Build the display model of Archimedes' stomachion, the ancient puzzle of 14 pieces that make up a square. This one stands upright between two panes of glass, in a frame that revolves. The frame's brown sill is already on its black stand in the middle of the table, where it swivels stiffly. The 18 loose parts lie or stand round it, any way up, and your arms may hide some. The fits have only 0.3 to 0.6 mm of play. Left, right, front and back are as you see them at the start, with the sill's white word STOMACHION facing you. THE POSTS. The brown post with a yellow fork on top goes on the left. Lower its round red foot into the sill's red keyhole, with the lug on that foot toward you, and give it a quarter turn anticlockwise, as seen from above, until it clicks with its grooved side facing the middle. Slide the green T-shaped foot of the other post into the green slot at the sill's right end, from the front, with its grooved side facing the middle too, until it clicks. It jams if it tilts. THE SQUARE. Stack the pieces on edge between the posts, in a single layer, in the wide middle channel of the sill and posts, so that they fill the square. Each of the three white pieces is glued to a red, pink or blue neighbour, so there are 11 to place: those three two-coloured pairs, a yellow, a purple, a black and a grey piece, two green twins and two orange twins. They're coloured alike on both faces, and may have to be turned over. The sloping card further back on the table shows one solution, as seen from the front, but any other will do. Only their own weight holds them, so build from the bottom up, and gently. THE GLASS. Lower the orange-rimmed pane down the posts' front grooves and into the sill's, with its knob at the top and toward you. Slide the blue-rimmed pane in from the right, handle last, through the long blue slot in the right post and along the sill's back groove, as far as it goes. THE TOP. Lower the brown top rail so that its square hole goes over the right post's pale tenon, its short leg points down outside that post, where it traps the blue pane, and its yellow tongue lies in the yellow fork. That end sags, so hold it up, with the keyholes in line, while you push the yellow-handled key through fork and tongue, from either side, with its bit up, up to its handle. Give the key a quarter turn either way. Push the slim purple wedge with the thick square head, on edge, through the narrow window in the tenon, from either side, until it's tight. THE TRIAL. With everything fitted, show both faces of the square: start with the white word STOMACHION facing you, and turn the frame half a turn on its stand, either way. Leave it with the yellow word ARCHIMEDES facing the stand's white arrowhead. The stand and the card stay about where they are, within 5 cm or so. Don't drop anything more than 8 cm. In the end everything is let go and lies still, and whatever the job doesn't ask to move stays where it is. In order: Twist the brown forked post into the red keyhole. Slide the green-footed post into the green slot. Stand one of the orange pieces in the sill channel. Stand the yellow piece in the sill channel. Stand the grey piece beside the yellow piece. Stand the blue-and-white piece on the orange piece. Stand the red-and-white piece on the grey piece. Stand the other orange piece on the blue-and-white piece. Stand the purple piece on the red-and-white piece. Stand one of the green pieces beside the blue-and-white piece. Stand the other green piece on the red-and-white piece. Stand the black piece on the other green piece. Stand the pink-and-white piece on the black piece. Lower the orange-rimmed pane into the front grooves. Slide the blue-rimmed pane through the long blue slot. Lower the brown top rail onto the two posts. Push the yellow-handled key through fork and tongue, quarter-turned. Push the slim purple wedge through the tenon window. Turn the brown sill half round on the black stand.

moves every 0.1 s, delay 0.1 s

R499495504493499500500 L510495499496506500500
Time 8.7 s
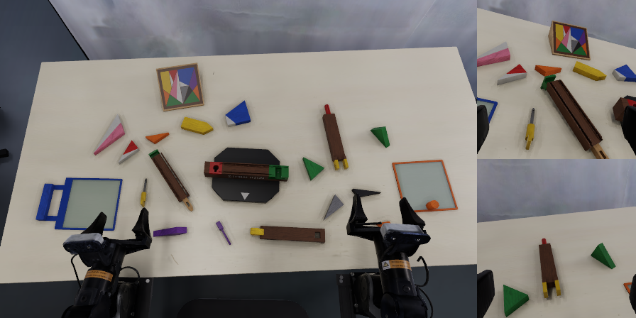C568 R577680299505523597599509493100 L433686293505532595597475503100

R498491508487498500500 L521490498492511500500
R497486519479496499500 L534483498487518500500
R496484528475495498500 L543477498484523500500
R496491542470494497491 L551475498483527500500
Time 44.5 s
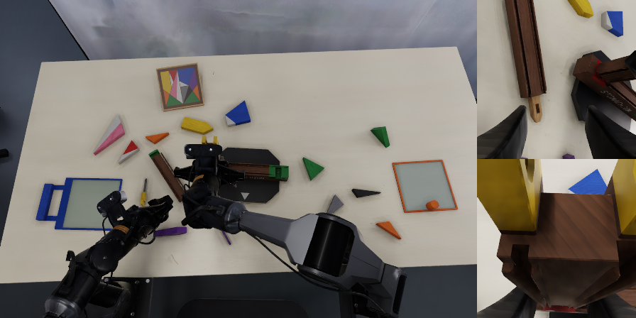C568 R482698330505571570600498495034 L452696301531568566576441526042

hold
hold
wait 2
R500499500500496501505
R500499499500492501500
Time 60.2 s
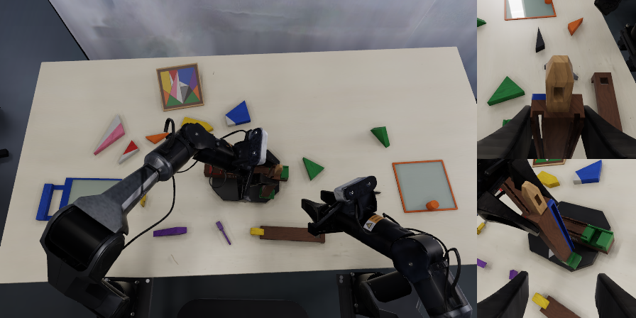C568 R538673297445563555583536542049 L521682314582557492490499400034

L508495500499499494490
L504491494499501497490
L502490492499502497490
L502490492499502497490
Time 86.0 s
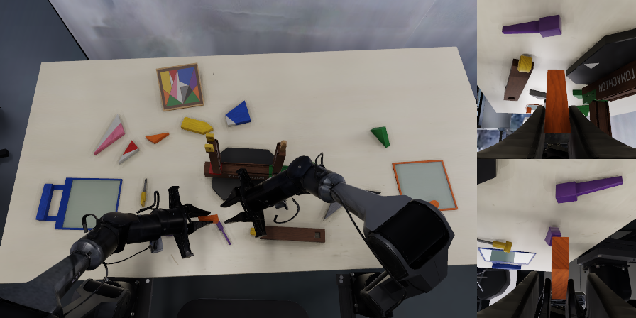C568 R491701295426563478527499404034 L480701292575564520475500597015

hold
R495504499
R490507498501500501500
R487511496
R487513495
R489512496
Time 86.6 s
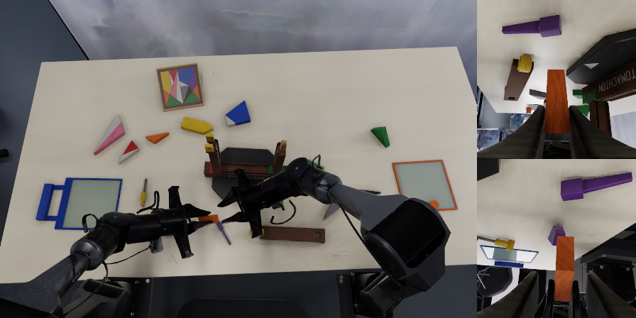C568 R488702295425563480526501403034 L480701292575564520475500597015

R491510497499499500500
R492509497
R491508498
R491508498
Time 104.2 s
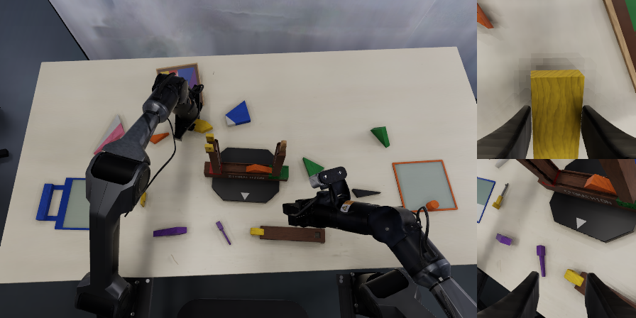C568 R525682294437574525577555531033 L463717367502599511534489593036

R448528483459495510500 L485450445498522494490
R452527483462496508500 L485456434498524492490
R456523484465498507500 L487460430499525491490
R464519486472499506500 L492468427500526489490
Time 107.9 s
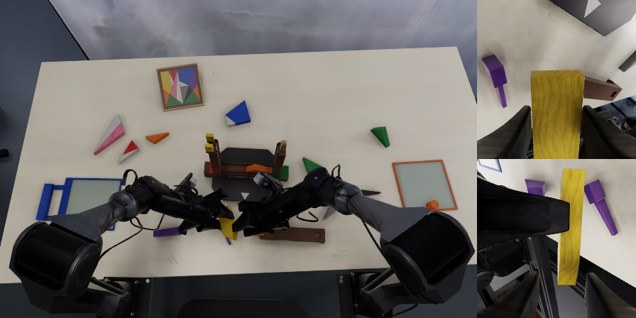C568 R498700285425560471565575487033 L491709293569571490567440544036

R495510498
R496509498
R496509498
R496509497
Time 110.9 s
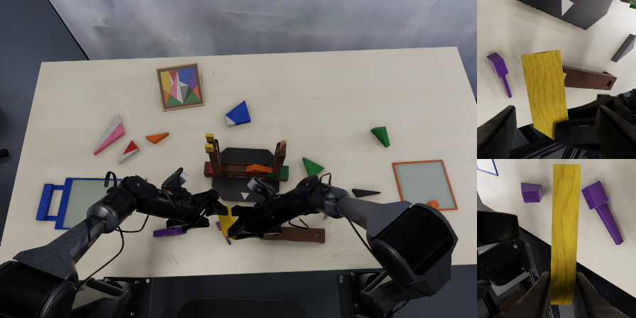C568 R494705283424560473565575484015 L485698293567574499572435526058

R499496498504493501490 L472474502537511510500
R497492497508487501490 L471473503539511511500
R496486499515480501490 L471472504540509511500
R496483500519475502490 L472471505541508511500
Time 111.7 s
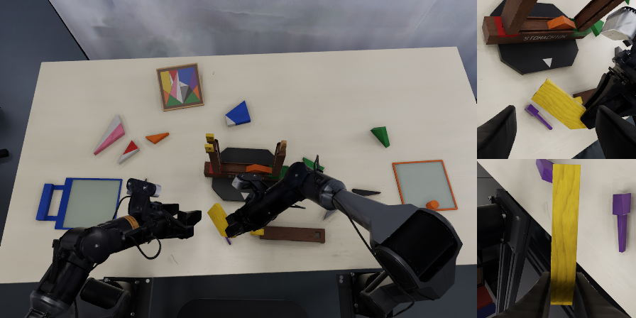C568 R494699284436568465561573530015 L471677291557569544582455464058

R508483518529471495490 L489490504516501505500
R510483522529472494490 L493496505509499503500
R513484527530473492490 L495499505505499502500
R514484531530475490490 L496501506503499502500
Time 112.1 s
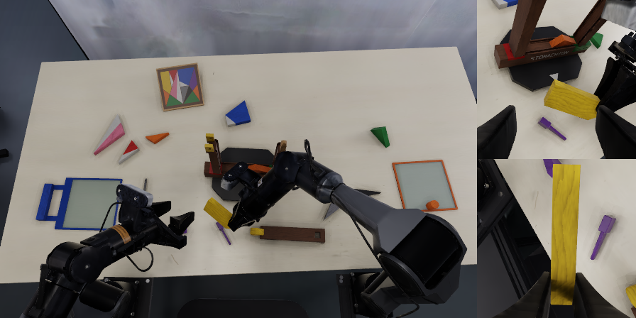C568 R496693289451581469549555568015 L468673291556564553582465455058

R515485536531476489490 L496501505503499501500
R516487539530476487490 L497501505503499501500
R517502540527475484490 L497501505
R518516540525474482490 L498500504
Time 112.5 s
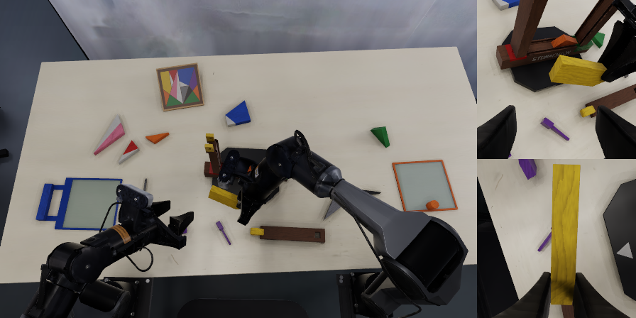C568 R501689300467594487531523592015 L468673291555564553583466455058

R516533543517478482490 L499500502
R513542548512481484490
R507535553507488491490
R504526555505494497490
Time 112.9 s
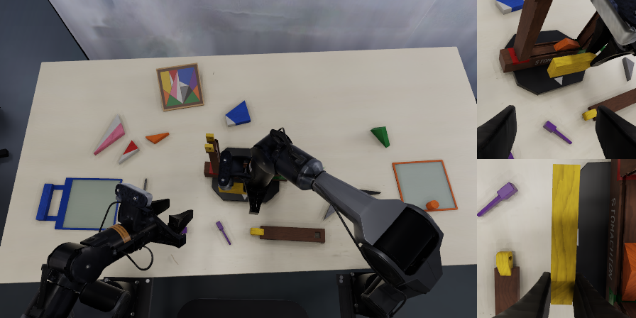C568 R506698311488599498510503599015 L467673292555563555583467455058

R503515549503498500490
R502510543503499501490
R500506528
R500504516
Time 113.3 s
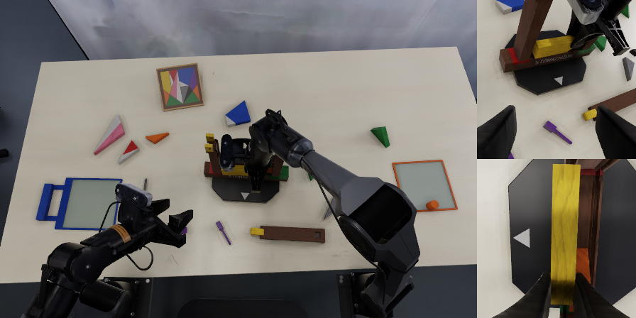C568 R507704325489599500507501600015 L467673292555563555583467455058

R499503508
R499502506
R499502506
R499502506
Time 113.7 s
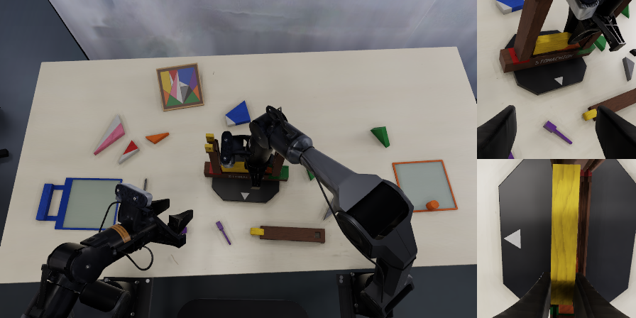C568 R507704327489599501506500600015 L467673292555563555583467455058

R499502505
R500502503
hold
hold
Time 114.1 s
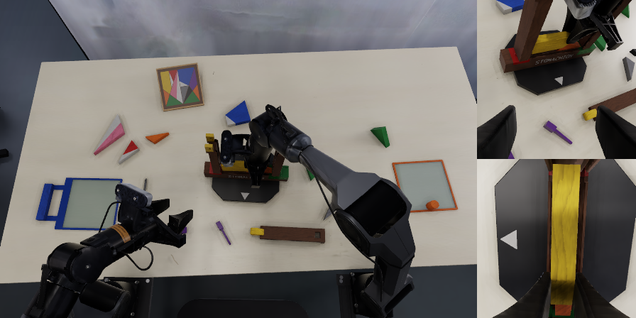C568 R507705327489599500506500600015 L467673292555563555583467455058

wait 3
R499501501501500501490
R498501501501500502490
R498501501
R499502500500501502490
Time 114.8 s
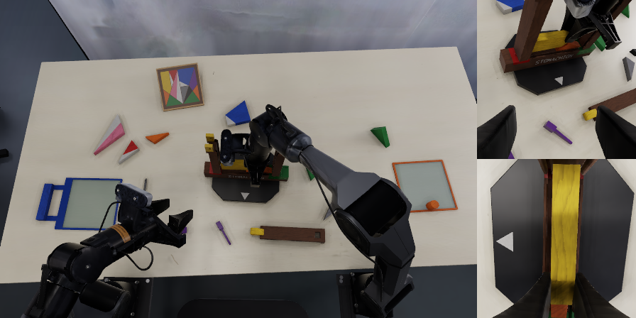C568 R507705329488599502506499600015 L467673292555563555583467455058

R500502498
R500502497
R499501496
R499500496
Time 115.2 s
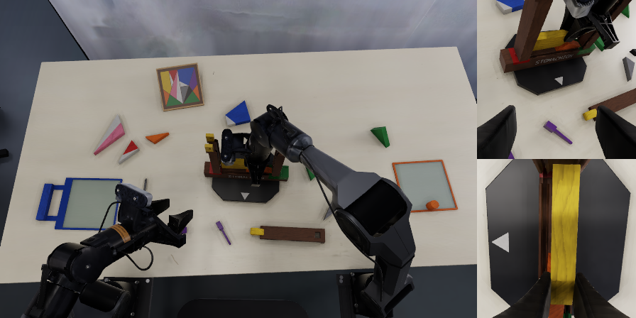C568 R507705329488599503506498600015 L467673292555563555583467455058

R499499497
R499499498
hold
hold
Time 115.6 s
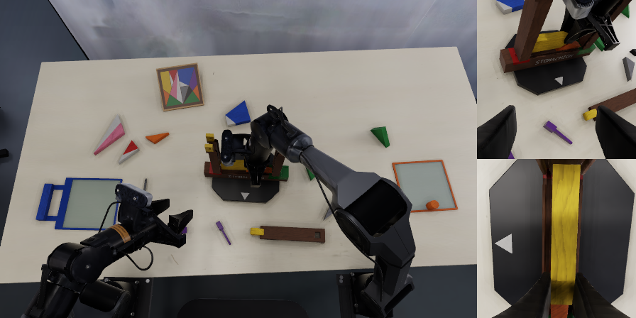C568 R507705328487599502507499600015 L467673292555563555583467455058

hold
R499499500
R499500500500500502490
R498501500
R497500500
R497500501501500502490
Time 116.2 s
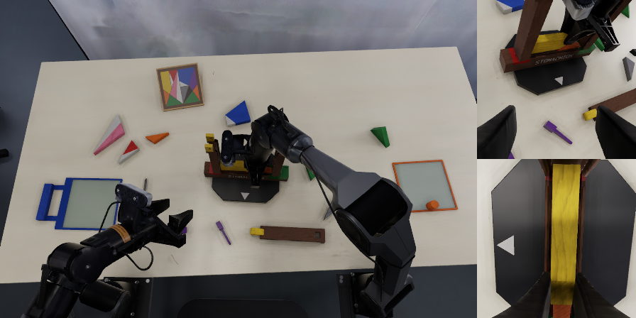C568 R506706328486599501507500600015 L467673292555563555583467455058

R497500501
R498500501
R498499501
hold
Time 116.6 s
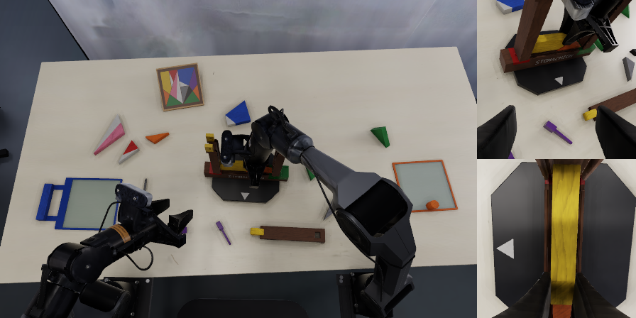C568 R506706328485599502507500600015 L467673292555563555583467455058

hold
R499501500
R499503499
R500505499
R499505499
R499505499
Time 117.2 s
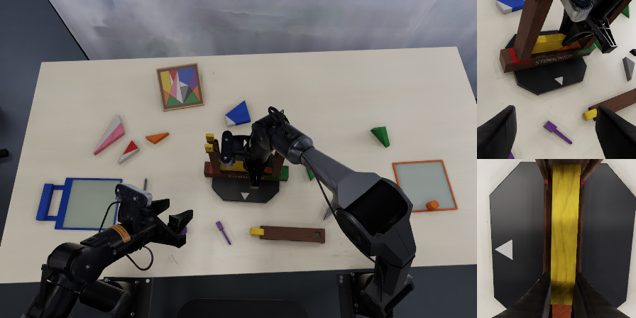C568 R506707328484599502507499600016 L467673292555563555583467455058

R498505499
R499505499
R499504499
R499504499
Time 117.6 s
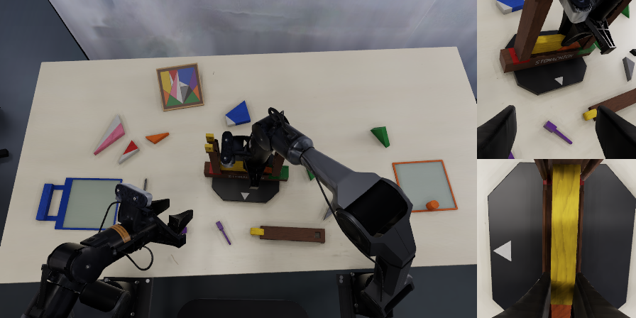C568 R505707328484599503507499600016 L467673292555563555583467455058

R499504499
R499503499
R499503499
R500503499
R500503499
R500503499
R500502499
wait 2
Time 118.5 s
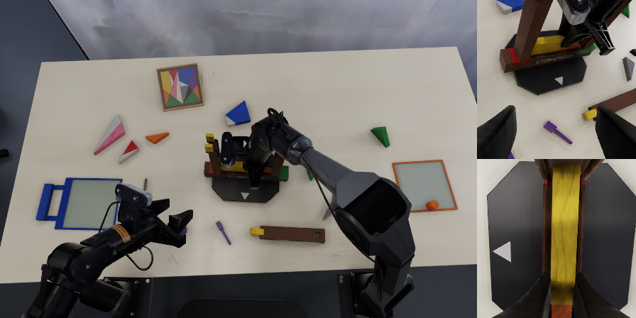C568 R505708328484599502507499600016 L467673292555563555583467455058

hold
R500500500499500500520
R500500500499500500520
R500500500499500500515
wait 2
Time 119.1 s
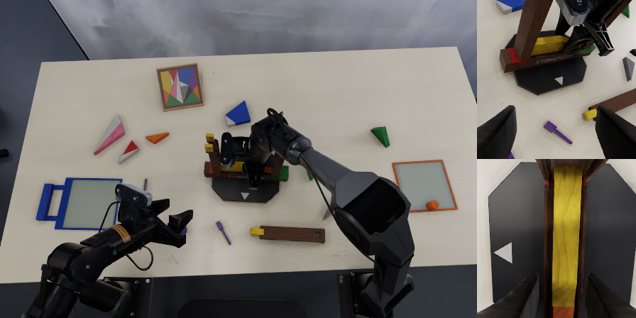C568 R505708328484599502507499600033 L467673292555563555583467455058

hold
hold
R501491500
R502484499501500500500
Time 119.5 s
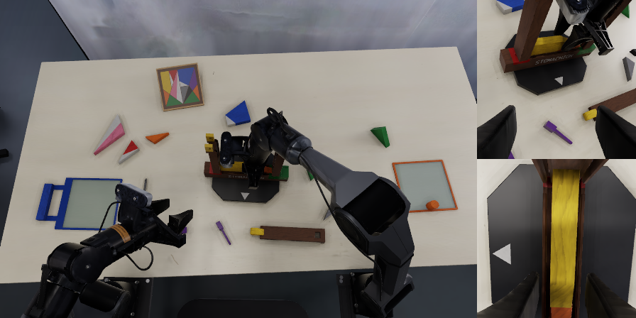C568 R505708328484599502507499600033 L467673292555563555583467455058

R501481493
R499479487
R497481473
R497486461
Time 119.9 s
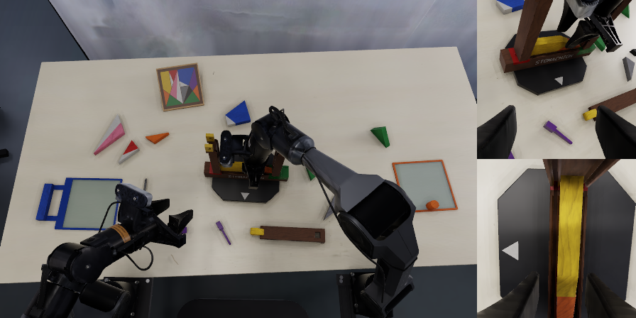C568 R504703326483599502506499600033 L467673292555563555583467455058

R496482450500507500500
R495475446500513501500
R495461448501522503500
R496452451501528505500
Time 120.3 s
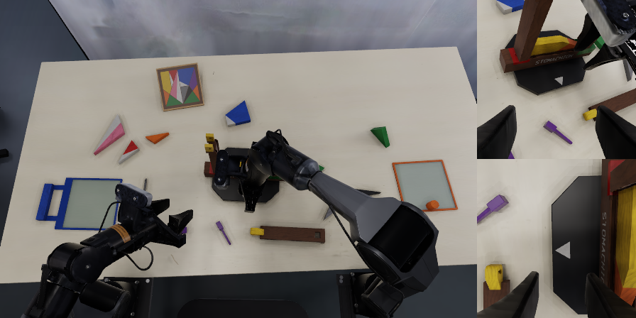C568 R502697309483598502514501599033 L467673292555563555583467455058

R508444469504529511505
R520439486507527516505
R533441509514518518507
R539445525520512519505
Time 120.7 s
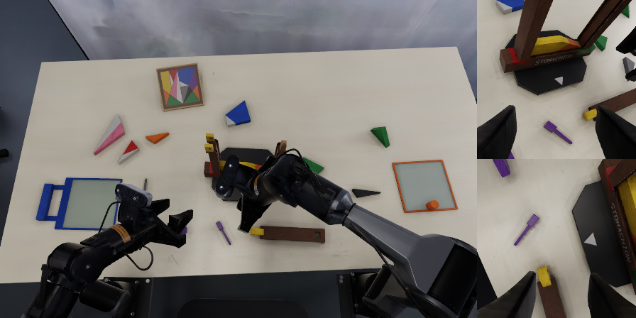C568 R504679299472595511541501591039 L467673292555563555583467455058

R548458536523511515506
R553469539523513512500
R556493536513521508506
R557512533503528506505
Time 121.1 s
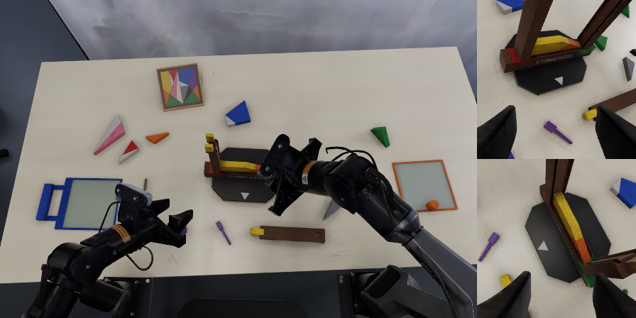C568 R520666310461585536555490583046 L467673292555563555583467455058

R552529525493533505507
R548538518488535505505
R542543511484536504500
R540548507482536503500
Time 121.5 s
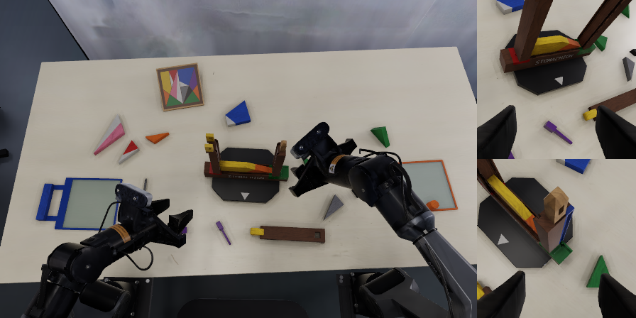C568 R536675317471587541580498560053 L467673292555563555583467455058

R538549501481536502500
R538548498481536501500
R537547493481537500500
R537546490481537499500
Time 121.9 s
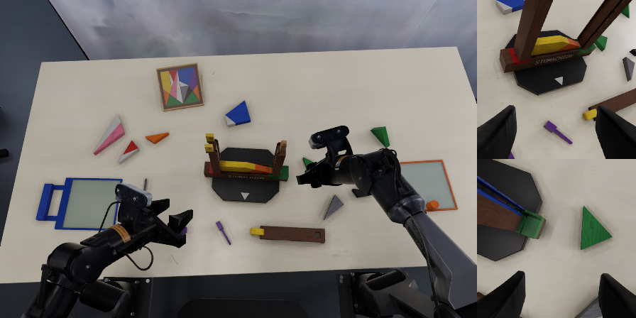C568 R548690318483594529597510524053 L467673292555563555583467455058

R536544485481536498500
R535542482482535497500
R532537480483532497500
R529532478485530496500
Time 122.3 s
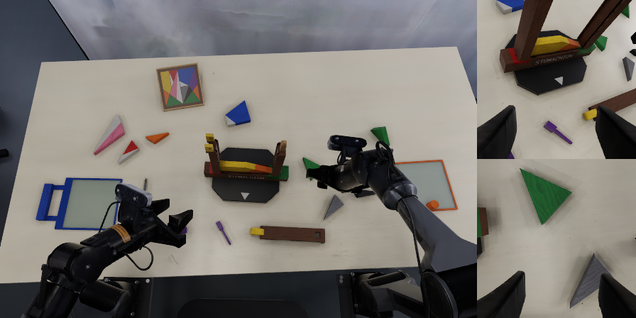C568 R558704314493599513598509483053 L467673292555563555583467455058

R524525480487524496500
R520521482489520496500
R514513488493512497500
R509508491496506498500
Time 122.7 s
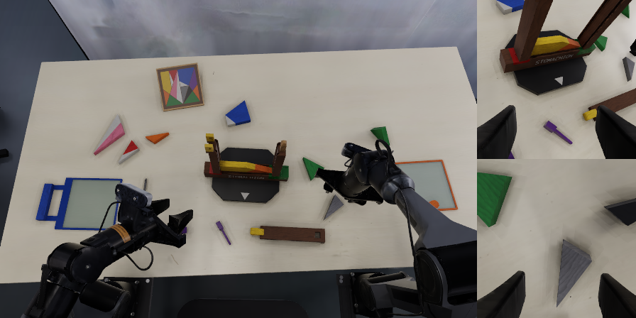C568 R564711310498600502590503457053 L467673292555563555583467455058

R506504494498502498500
R505504495
R505503495
R505503495
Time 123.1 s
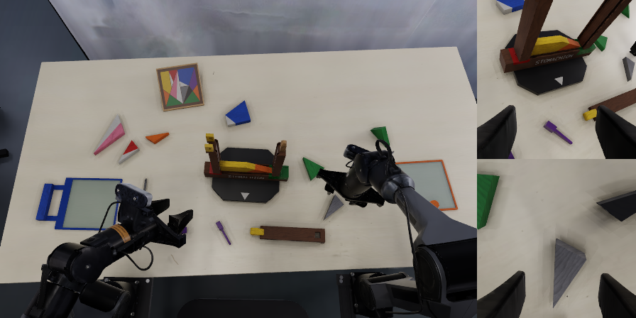C568 R565712309499600500589501455053 L467673292555563555583467455058

R504503496
R503502498
hold
hold
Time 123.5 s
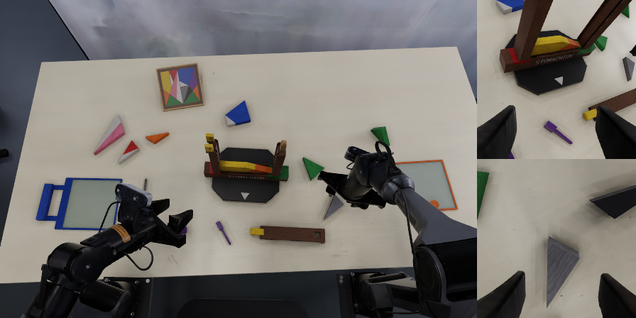C568 R566713308500600499589500454053 L467673292555563555583467455058

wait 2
R500509501
R501517501
R501522501
R500521503502501500500
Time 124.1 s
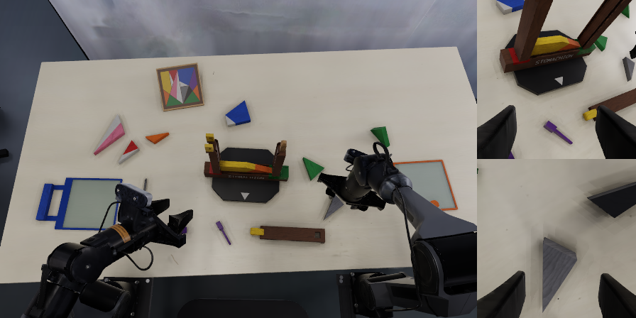C568 R567716307500600497589498454053 L467673292555563555583467455058

R499518504
R499514504
R499509503
R498507502
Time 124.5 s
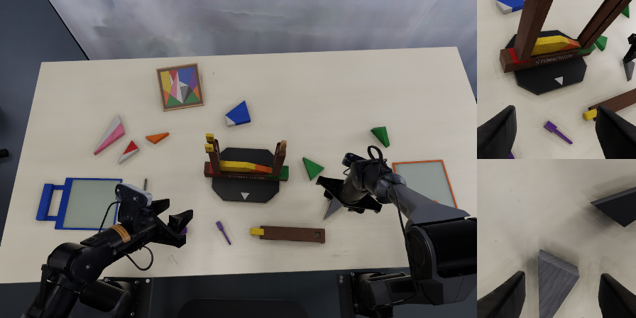C568 R567722307501600498588499453053 L467673292555563555583467455058

R498508502
R498509502
R498509502
R498508502
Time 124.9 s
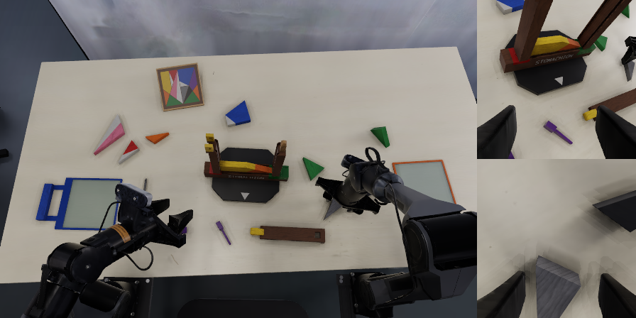C568 R567725307501600498588499453053 L467673292555563555583467455058

R498505502501500501460
R498502502501500501460
R498500502501499501460
R498500502501500501470
